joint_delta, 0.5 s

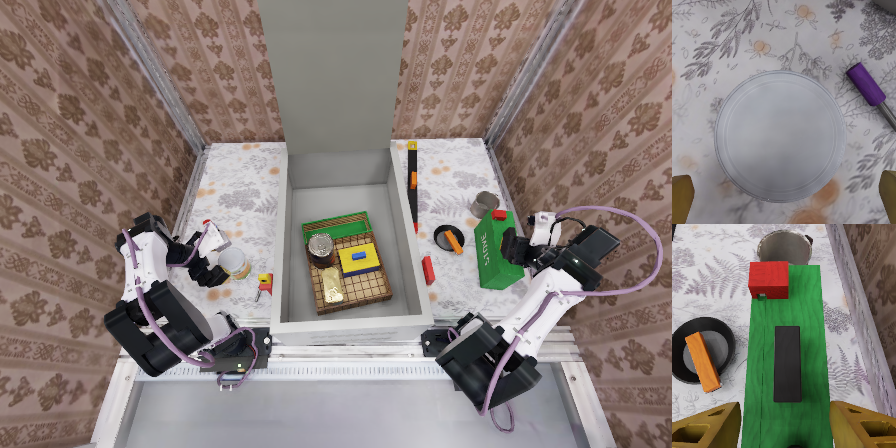R joints -53 53 47 -48 -30 -35, 214 -441 176, 70 -8 -71, -12 -99 -1, 44. L joints 32 73 52 -70 28 90, 200 351 110, 25 -39 -89, -81 -58 3, 92. Camera -108 3 845, 50 3 -87, 0 -100 -3

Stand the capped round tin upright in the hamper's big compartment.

R500500500500500500499 L503500499496538537501
